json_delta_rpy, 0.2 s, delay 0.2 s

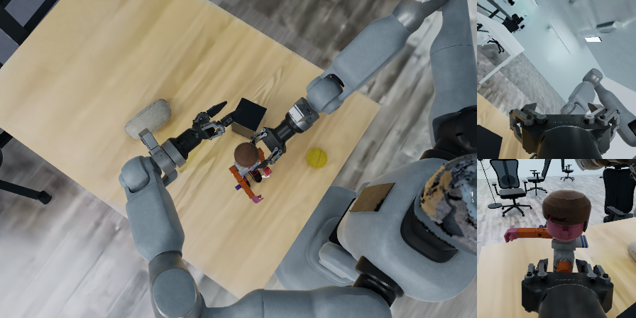R 388 29 181, 30 81 -51, 94 -35 -1, 54. L 484 -40 361, -27 -96 1, -59 17 79, 101. Camera 251 250 1356, 14 -18 -97, -82 -57 -1

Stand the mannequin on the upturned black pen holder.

{"right": {"position": {"x": -0.1, "y": -0.3, "z": -0.2}}}
